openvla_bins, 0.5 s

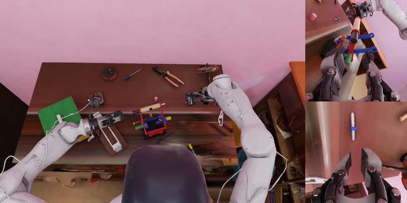R 264 -18 1177, -23 20 95, -16 -97 17, 18. L -149 71 1004, 93 -28 24, 27 9 -96, 34. Camera 1111, 1 -45 -90

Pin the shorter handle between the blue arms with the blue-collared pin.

128 128 128 128 127 129 36 84 140 115 150 82 140 75
